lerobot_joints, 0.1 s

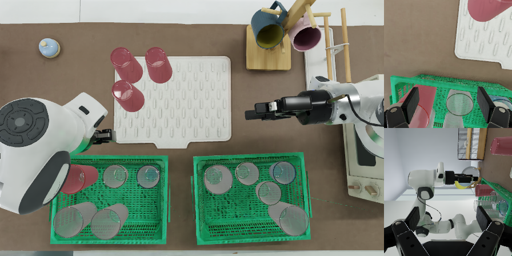R joints -2 8 0 -114 86 84 -32, 544 -151 339, -8 100 -1, 0 -1 -100, 87. L joints -16 -4 -10 -117 4 111 -28, 494 242 192, -2 9 -100, 9 -99 -9, 79. Camera 453 -16 879, 11 -2 -99, -1 -100 2
{"right_j1.pos": -2.4, "right_j2.pos": 8.0, "right_j3.pos": -0.3, "right_j4.pos": -114.0, "right_j5.pos": 86.2, "right_j6.pos": 84.0, "right_j7.pos": -32.1, "right_grip.pos": 99, "left_j1.pos": -15.6, "left_j2.pos": -4.4, "left_j3.pos": -9.7, "left_j4.pos": -117.5, "left_j5.pos": 3.9, "left_j6.pos": 111.1, "left_j7.pos": -27.9, "left_grip.pos": 90}

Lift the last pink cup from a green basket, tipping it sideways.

{"right_j1.pos": -2.4, "right_j2.pos": 8.0, "right_j3.pos": -0.3, "right_j4.pos": -114.0, "right_j5.pos": 86.2, "right_j6.pos": 84.0, "right_j7.pos": -32.1, "right_grip.pos": 99, "left_j1.pos": -15.6, "left_j2.pos": -13.9, "left_j3.pos": -8.9, "left_j4.pos": -129.4, "left_j5.pos": 1.0, "left_j6.pos": 114.9, "left_j7.pos": -25.5, "left_grip.pos": 44}
